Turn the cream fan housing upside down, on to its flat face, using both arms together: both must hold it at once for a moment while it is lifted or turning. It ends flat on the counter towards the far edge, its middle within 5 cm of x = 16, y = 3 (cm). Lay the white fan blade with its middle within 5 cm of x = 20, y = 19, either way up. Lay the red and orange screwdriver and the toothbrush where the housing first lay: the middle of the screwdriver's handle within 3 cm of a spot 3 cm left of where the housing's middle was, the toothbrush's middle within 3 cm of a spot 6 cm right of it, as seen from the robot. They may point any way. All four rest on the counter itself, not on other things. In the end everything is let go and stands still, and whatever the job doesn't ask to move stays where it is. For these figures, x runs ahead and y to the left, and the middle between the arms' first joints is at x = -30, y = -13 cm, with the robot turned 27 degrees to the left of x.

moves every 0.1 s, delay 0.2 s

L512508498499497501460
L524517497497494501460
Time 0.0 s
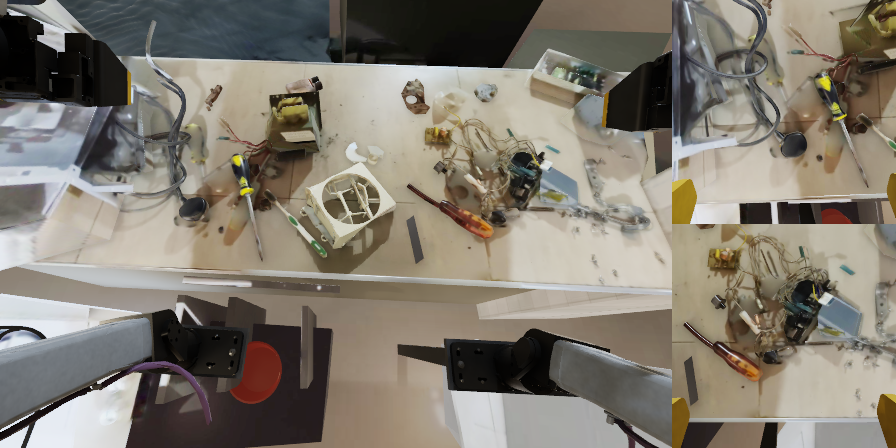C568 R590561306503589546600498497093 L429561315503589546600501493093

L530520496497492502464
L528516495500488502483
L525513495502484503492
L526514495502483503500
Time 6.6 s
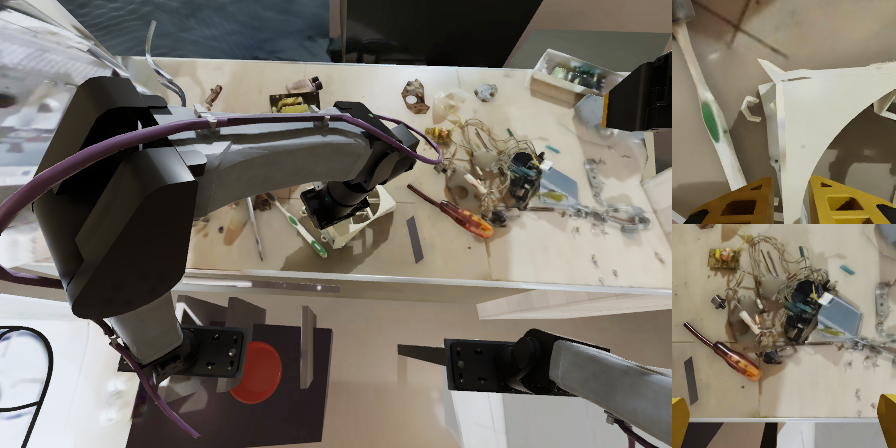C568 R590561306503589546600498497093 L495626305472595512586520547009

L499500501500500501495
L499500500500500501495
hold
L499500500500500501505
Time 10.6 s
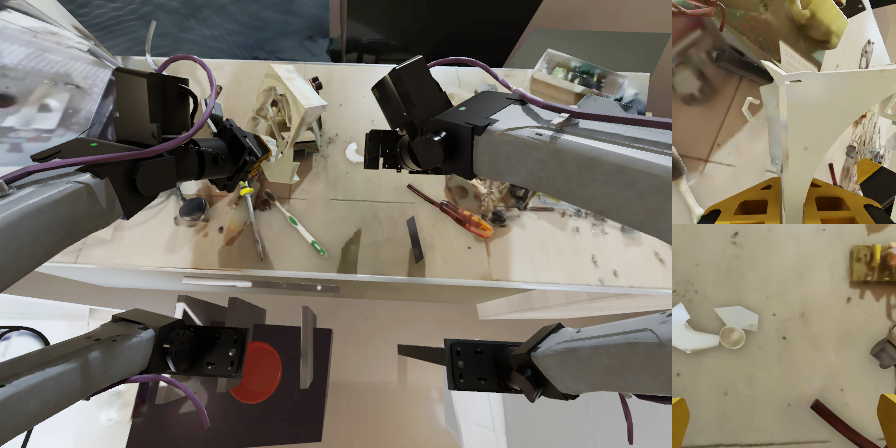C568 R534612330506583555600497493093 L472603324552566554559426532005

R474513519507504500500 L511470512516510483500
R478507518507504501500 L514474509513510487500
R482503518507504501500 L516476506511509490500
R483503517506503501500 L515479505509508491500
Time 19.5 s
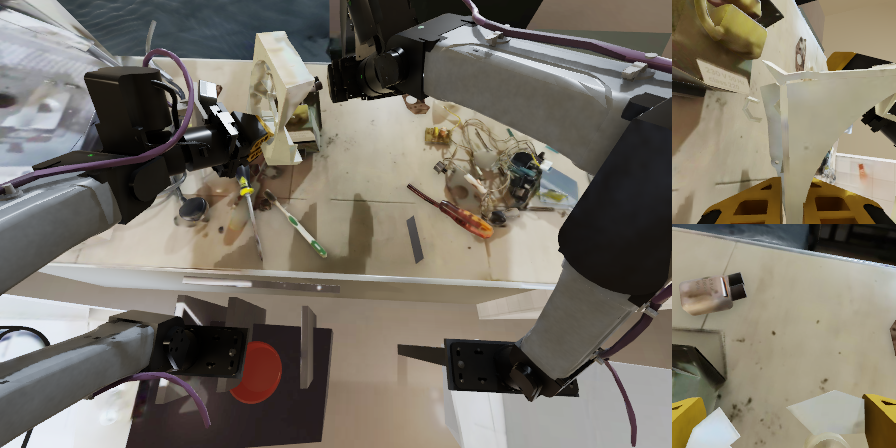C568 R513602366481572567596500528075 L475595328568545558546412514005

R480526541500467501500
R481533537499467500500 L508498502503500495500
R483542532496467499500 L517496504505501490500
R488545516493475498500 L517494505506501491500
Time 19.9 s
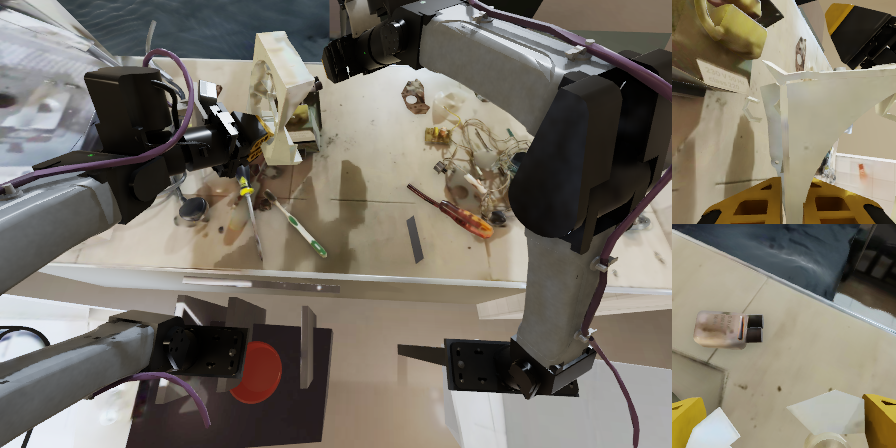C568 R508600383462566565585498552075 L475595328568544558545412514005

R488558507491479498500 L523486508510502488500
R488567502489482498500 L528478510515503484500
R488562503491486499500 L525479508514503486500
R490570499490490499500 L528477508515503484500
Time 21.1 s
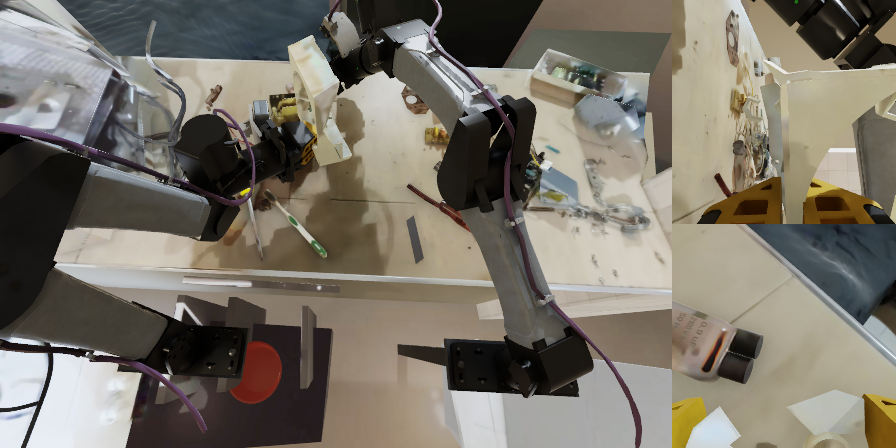C568 R501623395449568553570496571075 L497599333582506557507400501005

R497537494494496501518 L502471502511499494500
R498537493494496501511 L503479502508499496500
R498537493494496501500 L503481502508499497500
R501522491493497501500 L503483501507499497500
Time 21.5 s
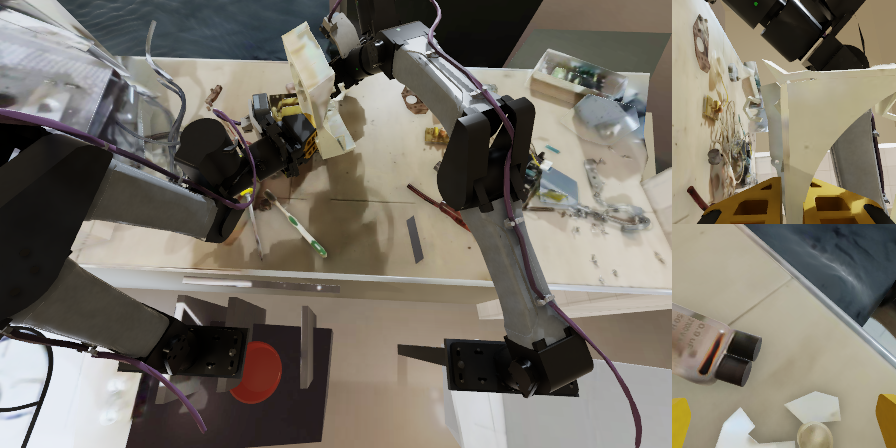C568 R501623395449567554569496572092 L497594333581498558502400495005

R504500491494498500500 L503486501506500498500
R506479491496499500500 L502490502504500499500
R511463490 L501494502
R516450489 L500498501
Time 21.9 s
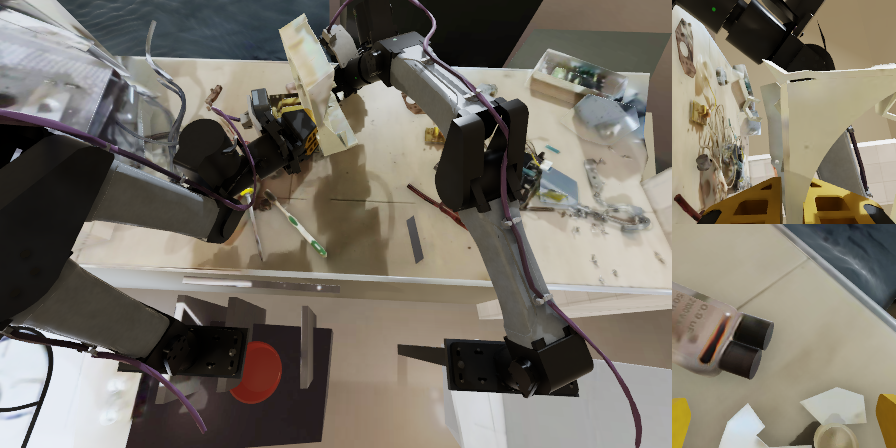C568 R500628393447569549567500574092 L498591334581493558500401489005

R522435489
R520435492
R519433485499501505500
R519440475493501507500
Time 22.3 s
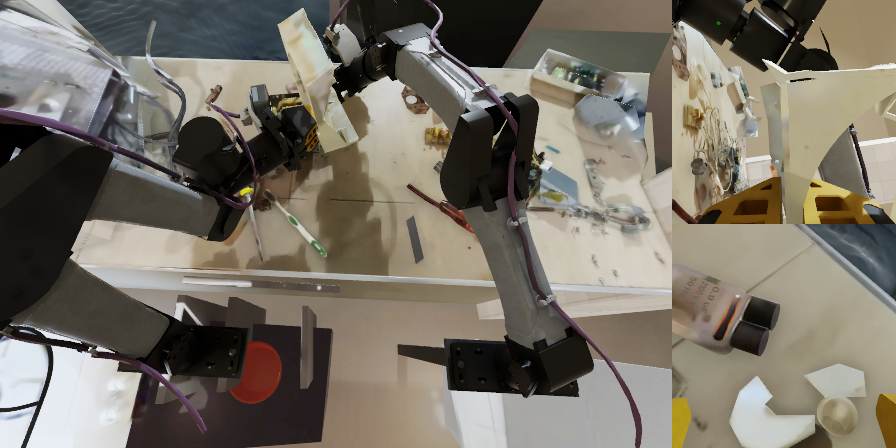C568 R504622391447571547567501574092 L498590334581493558499401488005

R519445466488502509500
R519443463486503511495
R519442460485503513495
R516445461486503513492
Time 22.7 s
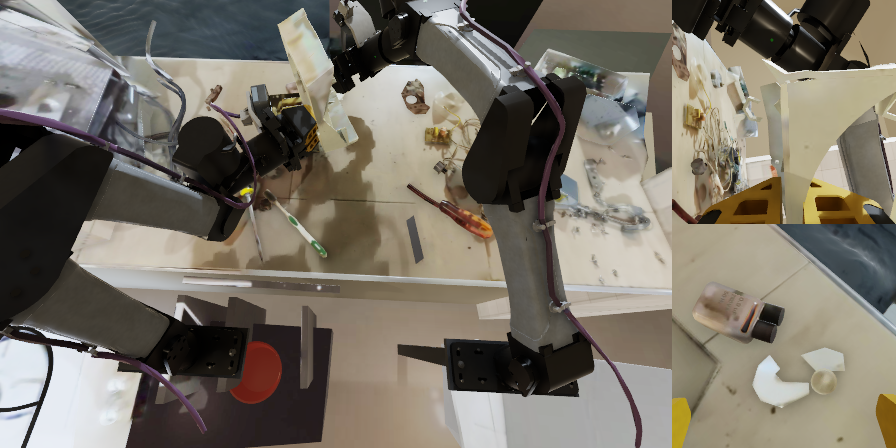C568 R507613386444571543567508574091 L498590334581493558499401488005

R515446459485503513492
R515448457483503513492
R514451458483503513492
R514450455483503513492
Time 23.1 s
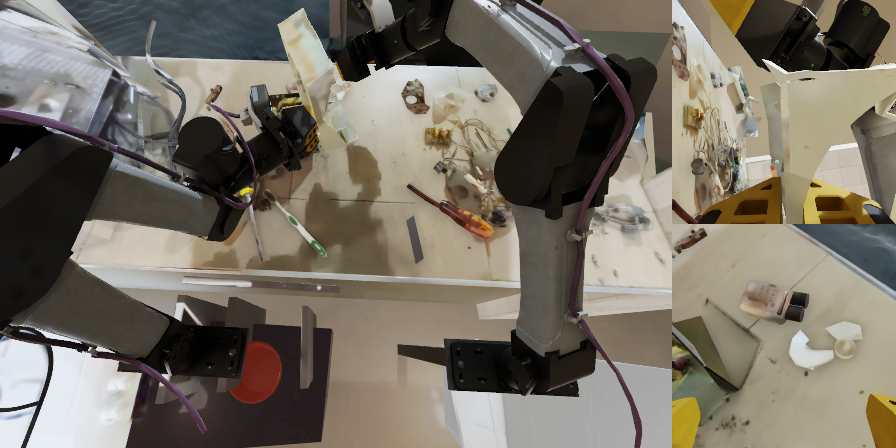C568 R512601376436569534566527570079 L498590334581493558499401488005

R514450453482503513492
R512452454483503512492
R510450453482503513492
R509450451481503514492
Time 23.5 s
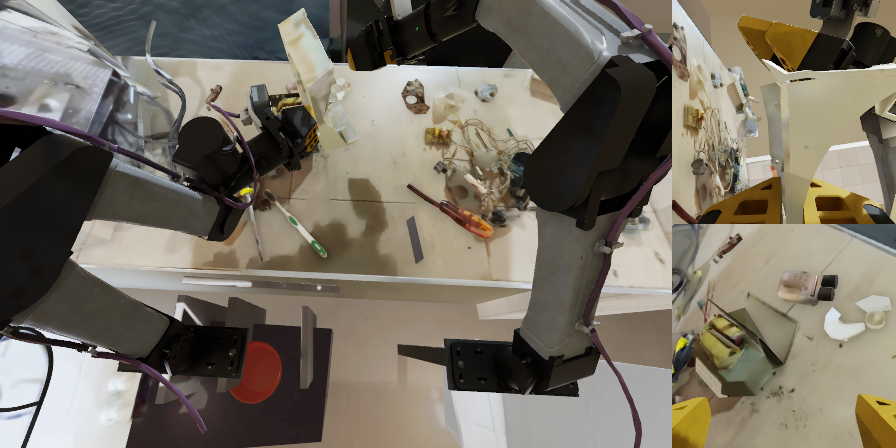C568 R515592367430566526564543563067 L498590334581493558500401488005

R508454453482503513492
R506453452481503513492
R504451450481503513492
R502454453482502512492
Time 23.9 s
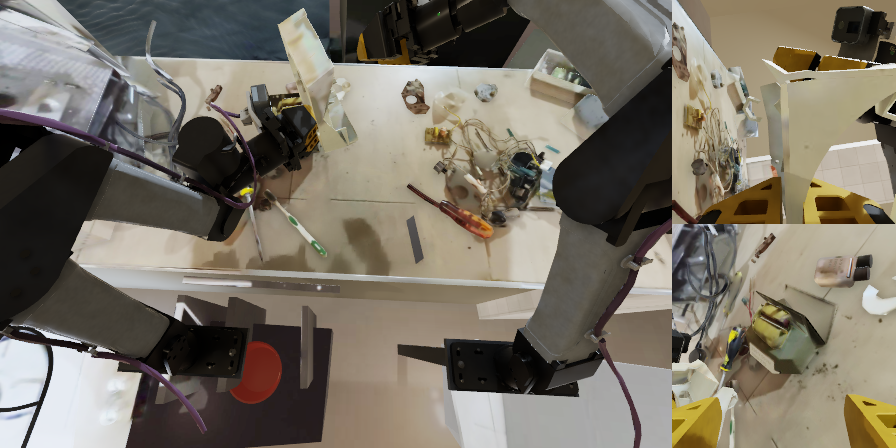C568 R516583357423561519560559554056 L498590334581493558500401488005

R500453451481502513492
R498453450480503514492
R498457452480503513492
R494454452481502513492
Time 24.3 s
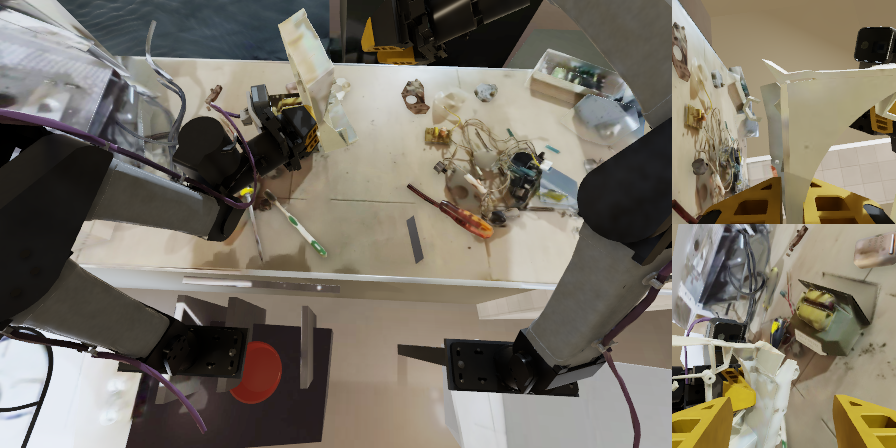C568 R515573348417554513554572544044 L498590334581493559500401488005

R491454454482502512492
R490458455482502511495
R490464460486501509500
R491467465489500509500
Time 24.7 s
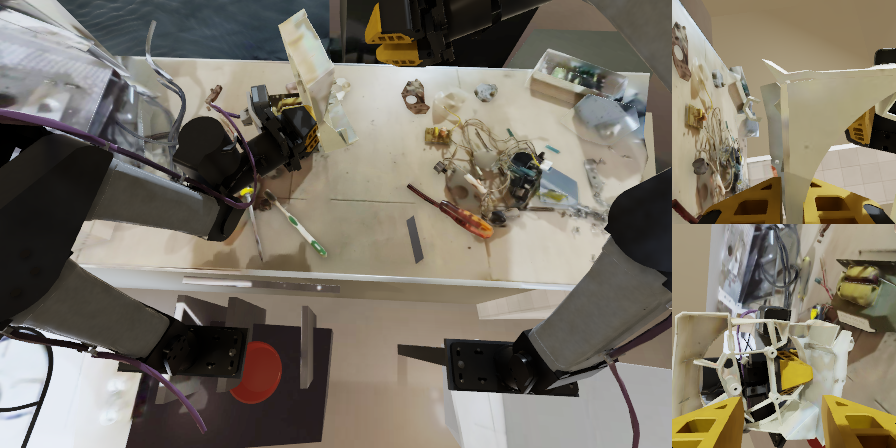C568 R514565340412547508547583530034 L498590334581493559500401488005

R492469471491500508500
R493470473493500507500
R493471474494500507500
R494472475496500506500
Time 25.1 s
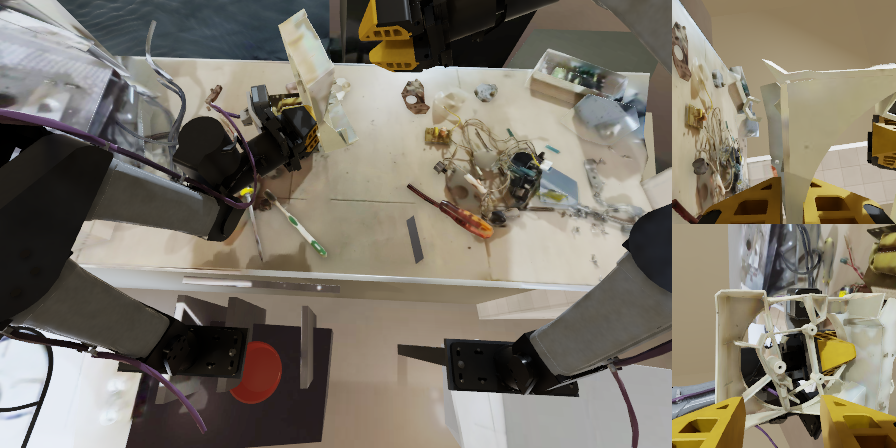C568 R511561334410542505542588520034 L498590334581493559500401488005

R495473476497500506500
R496473478497499505500
R496474478497499505500
R496475478497499505500
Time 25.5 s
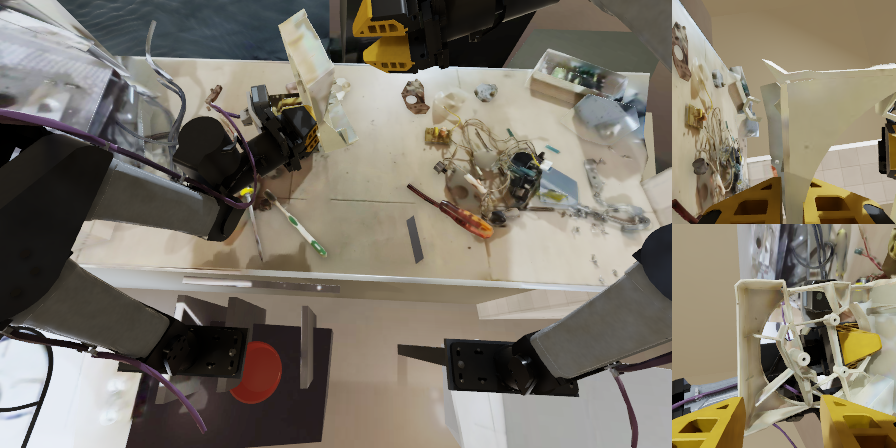C568 R509559332408540504540590516034 L498590334581493559500401488005

R498475479499499504500
R499477480500499504500
R500479482501499503500
R501481483501499503500
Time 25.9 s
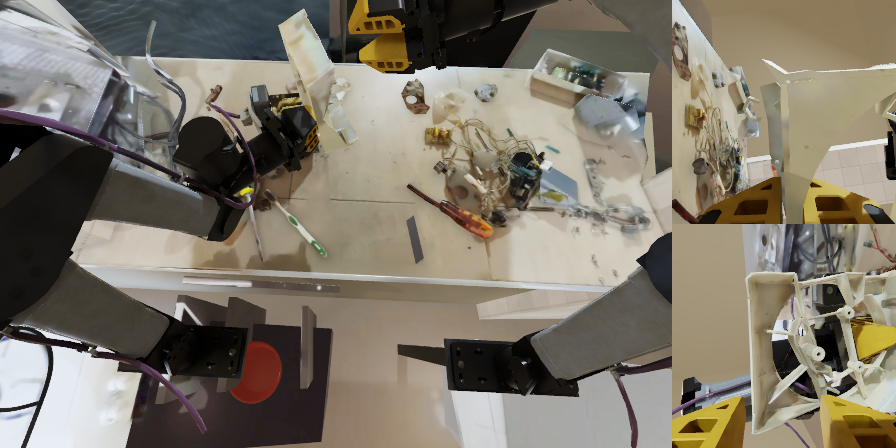C568 R508557331407538503538592513034 L498590334581493559500401488005

R501482483
R501482483
R500482485
R500488490
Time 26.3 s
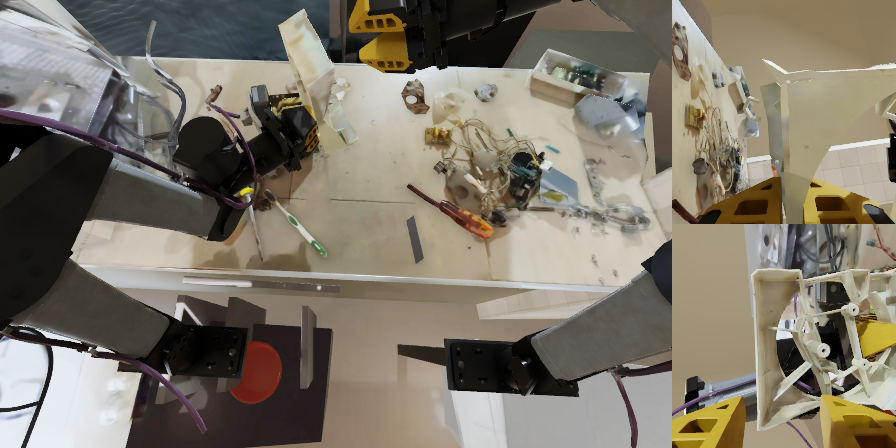C568 R508556329407537503537592513034 L498590334581493559500401488005

R500497495
R500504500
R500505501
R500504502
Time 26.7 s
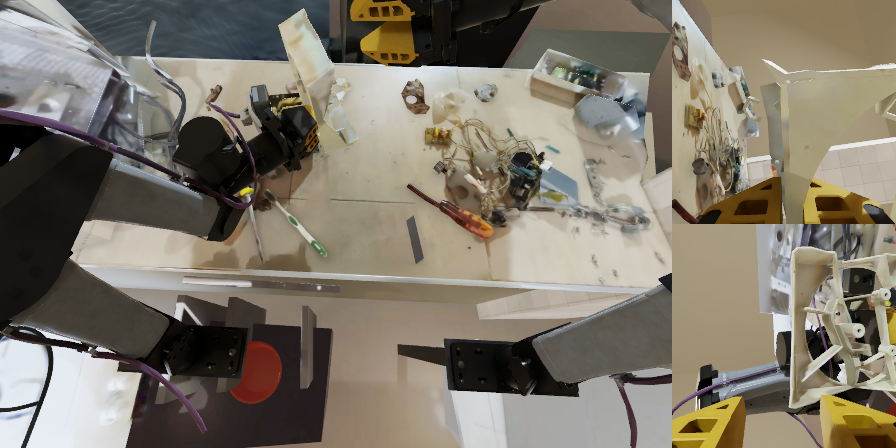C568 R508551326406535503535593515034 L498590334581493559500401488005

R500503502
R500503501
R500503501
R500503501
R500503501
R500503501
R500503501
R500503501
R500503501
R500503501
R500503501
R500503501
R500503501
R507502505498503502500
R513502508498506505500
R506501508499506505500
R497490506504504505500
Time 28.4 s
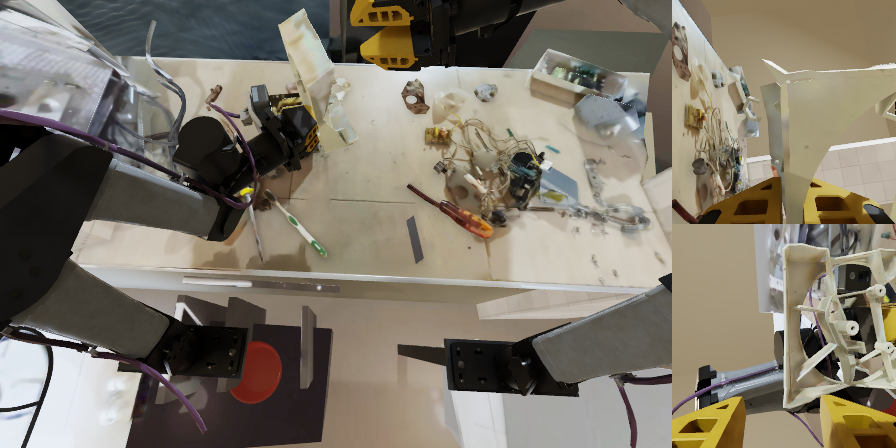C568 R508555326407536502536593509034 L498590334581493559500401488005

R486478503509502505500
R482479502510501505500
R485482500509501503500
R487484501509502503500
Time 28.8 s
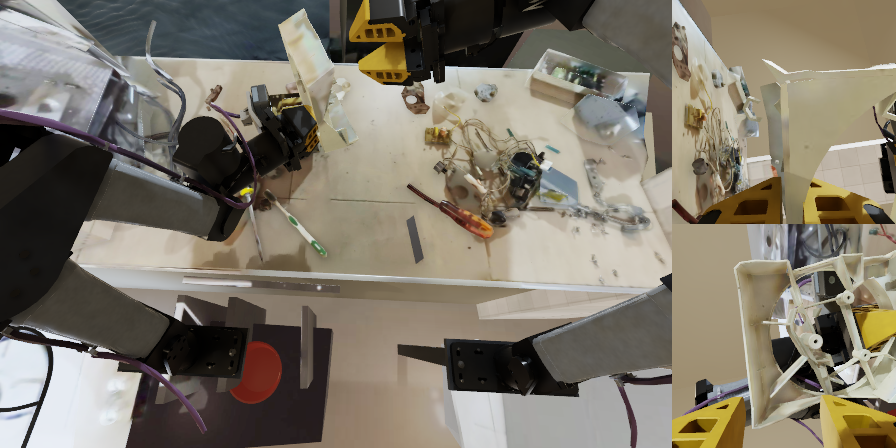C568 R507558328406534503534594504034 L498590334581493559500401488005

R490485504509503502500
R490486503508503502500
R491485503508502502500
R492486503508502502500
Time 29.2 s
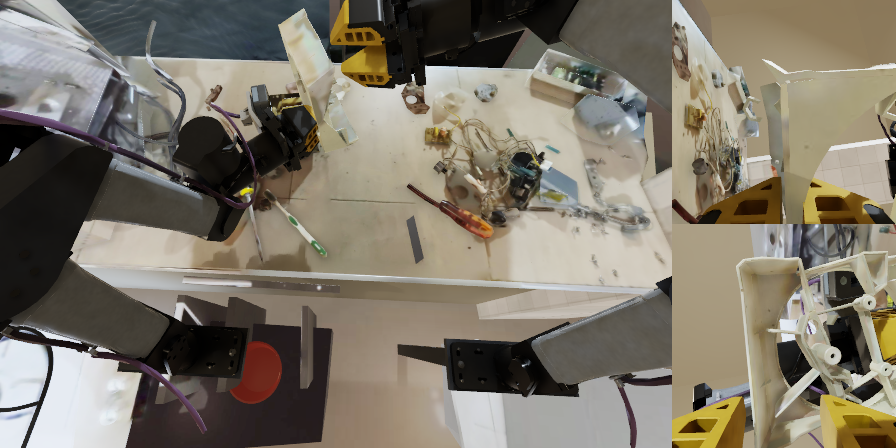C568 R501559328406533503533594506034 L498590334581493559500401488005

R492488504507502502500
R492489504507502502500
R492491505506502502500
R495492505506503502500
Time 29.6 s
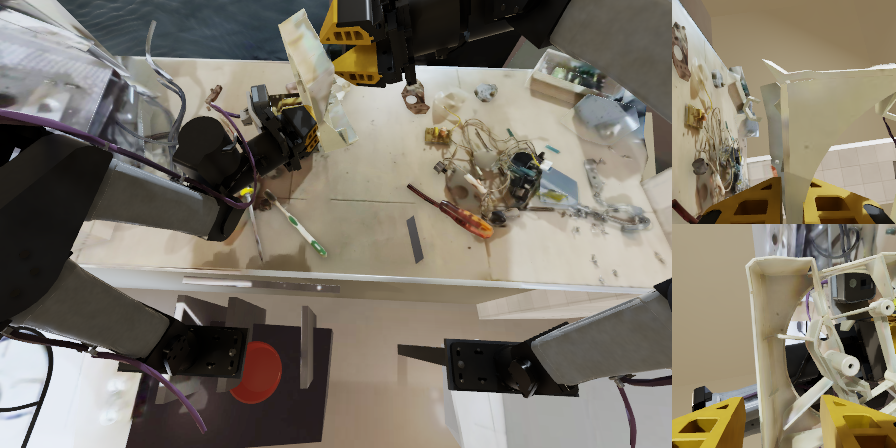C568 R499558327406533504533594507034 L498590334581493559500401488005

R497492505506503502500
R498491505506502501491
R499488505507502502491
R499487504507502502482
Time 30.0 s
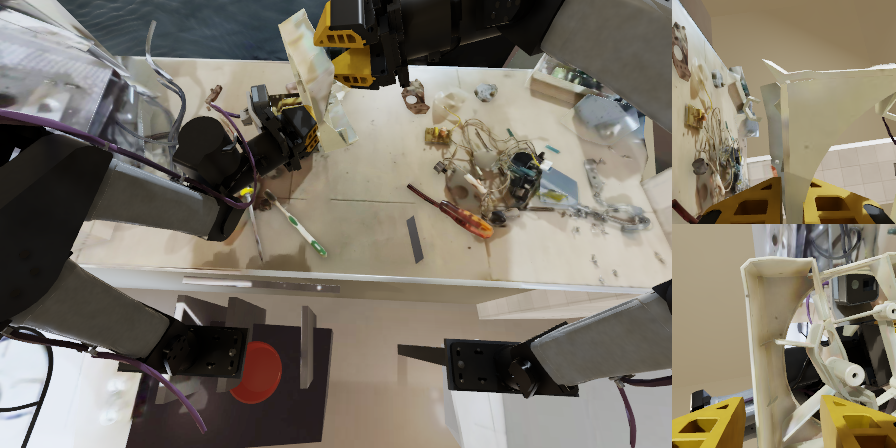C568 R498559328406533504533594506030 L498590334581493559500401488005

R499487504507502502483
R500489503505502501486
R501491502504501500491 L500497500
R502493501502502500495 L500496500
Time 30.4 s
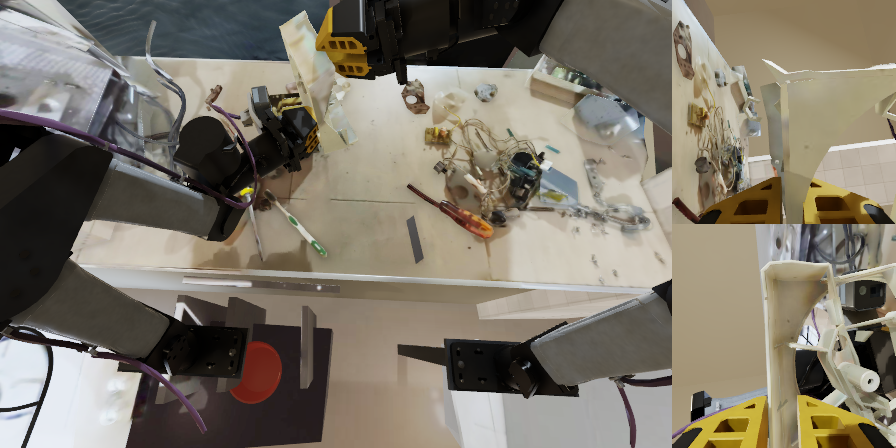C568 R497558328405531505532594509007 L498591334581494559501401490005

R502493501 L500496500
R502493500 L500496500
R502493500 L500496500
R502494500 L500496500
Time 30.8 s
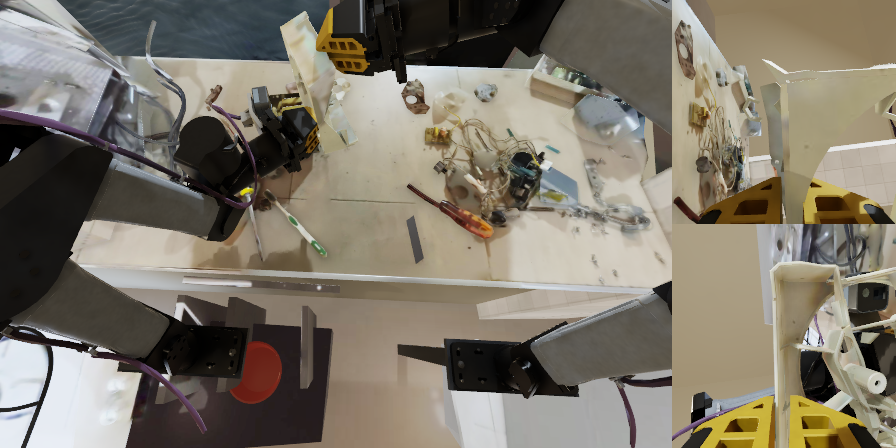C568 R497558329405532506532594509003 L498591334581494559501401490005

R502495500 L500497500
R502495501
R501496501
R500497500
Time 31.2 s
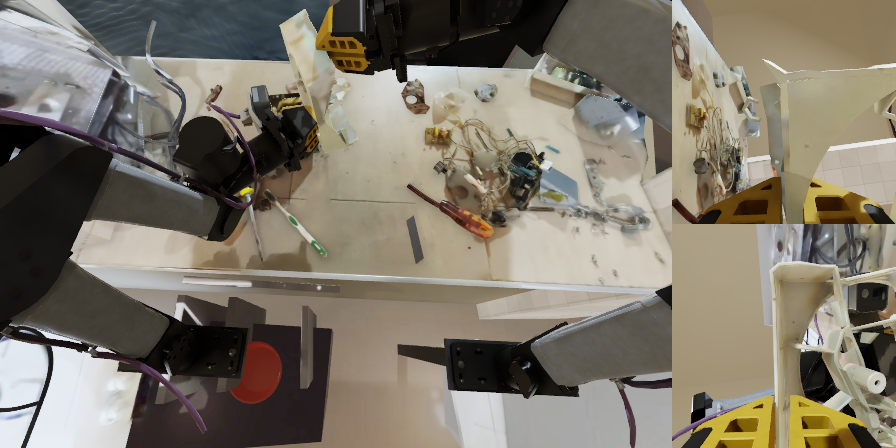C568 R497557328405532507532594510003 L498590334581493559500401489005

R500497501
R500498501
R500498501
R500498500
R500498500
R500498500
R500498500
R500498500
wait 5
R500499500501499500514
R500499500501499500514
R500499500501499500511
R500505499
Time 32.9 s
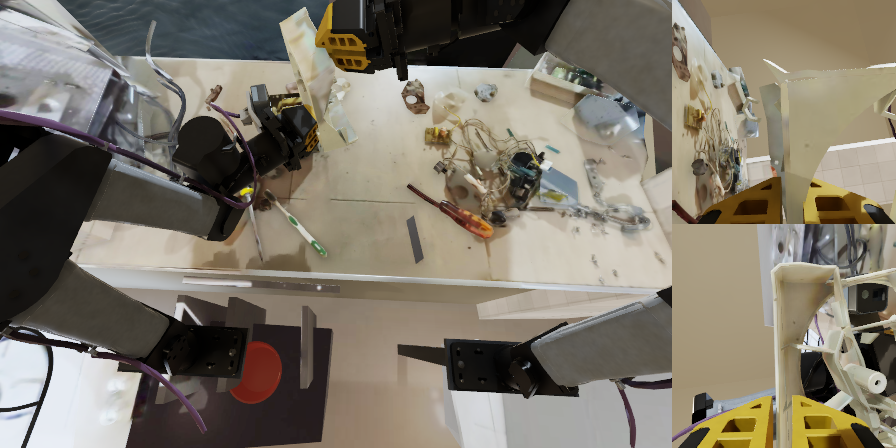C568 R497555329405531508532594512015 L498590334581493559500401488005

R500507499 L500502500
R500507499 L500502500
R497507500499498498500 L500502500
R494507501498497497500 L500502500
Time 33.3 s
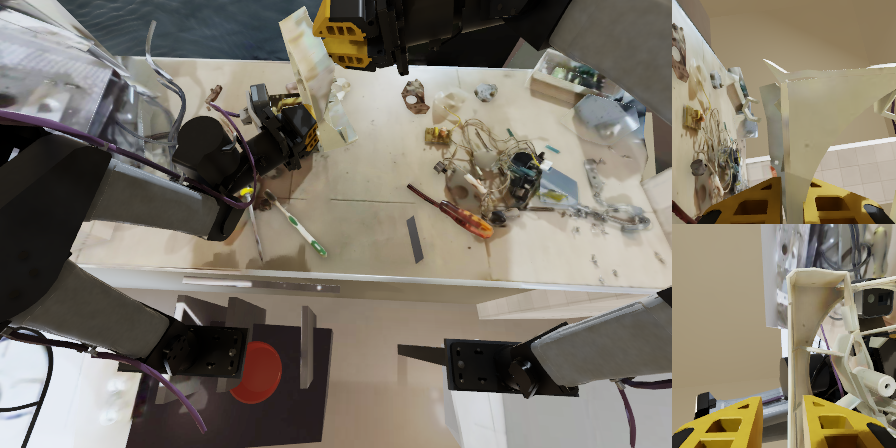C568 R497555329405531508532594513016 L498590334581492559500401488005

R494508501498496497500 L500502500
R491510502497496496500 L500504500
R489514504497495496500 L500507500
R490515504496496496500 L500507500
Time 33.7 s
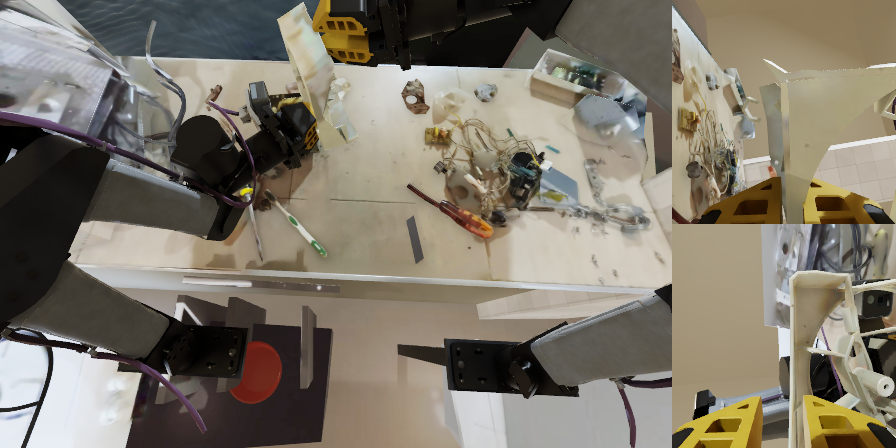C568 R497553328405532507533593515016 L498588334581491558499401486005

R491515503496496497500 L500507500
R492515500496497498492 L500507500
R492515500495497498492 L500507500
R492514500495497499490 L501507500
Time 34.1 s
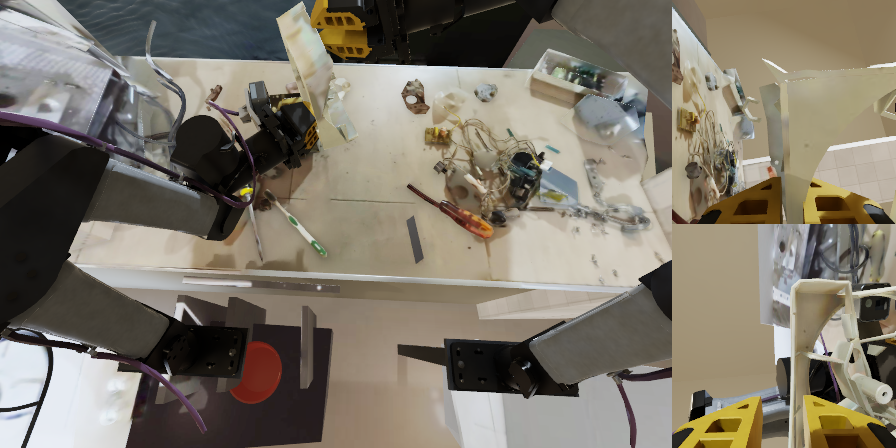C568 R496553330406534506535592517013 L498588334580491559499401486005

R491512500496497500492 L501507500
R492509499497497500500 L500507500
R493507498497497500500 L501504499
R493505497498497500500 L501502499
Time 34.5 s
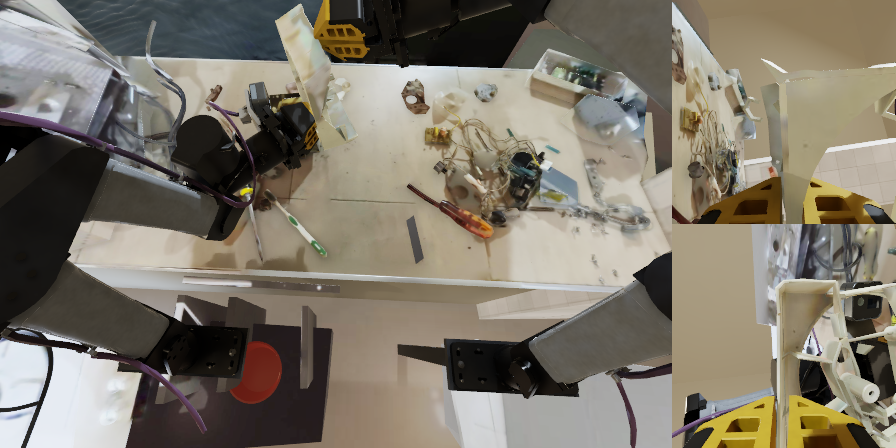C568 R496556330407536505536592515002 L497589334580493559499401488005

R495503496 L502500498
R495502495 L502499498
R496502495 L502499497
R496502495 L502499497
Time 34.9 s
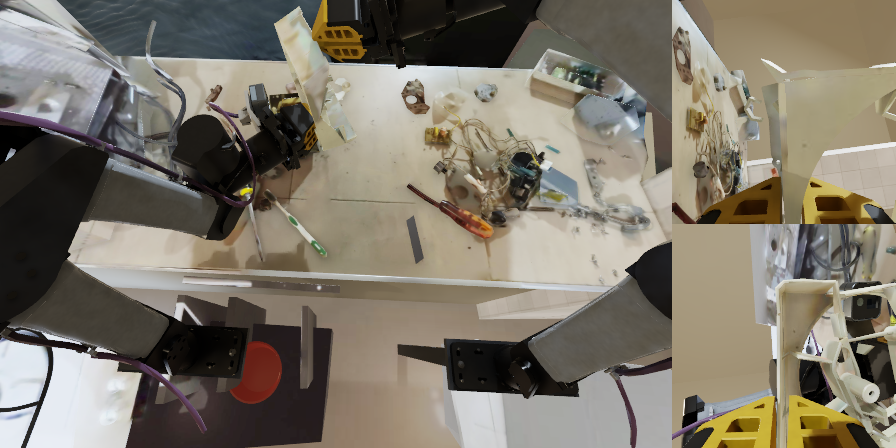C568 R496556331407536505536592514002 L497590335580494560500401489005

R496502495 L502499497
R496502495 L502499497
R496502495 L502499497
R497502496 L502499497
R497502496 L502499497
R497501496498498501532 L502499497
R497502496498498501532 L502499497
R499502498499500500521 L502499497
R507501506500504499500
R509502509500505499500
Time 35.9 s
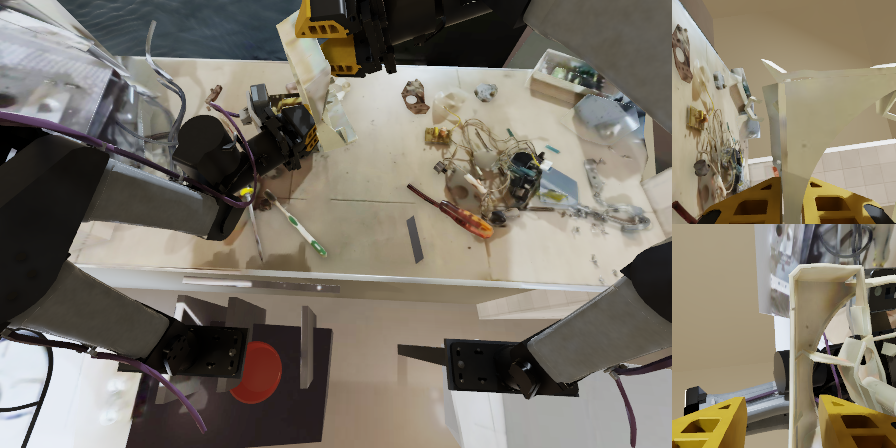C568 R492556327406534498534593515032 L498590334581494559501401488005

R508502508500504499500
R508502507500504499500
R506503505500504498500
R503503502500503498500
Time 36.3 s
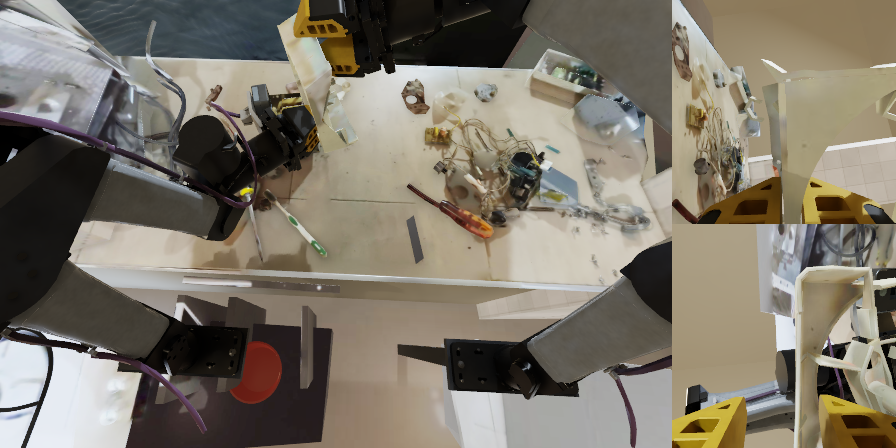C568 R493556328406534500533593515033 L498590334581494558501401488005

hold
hold
R501497498
R500496498
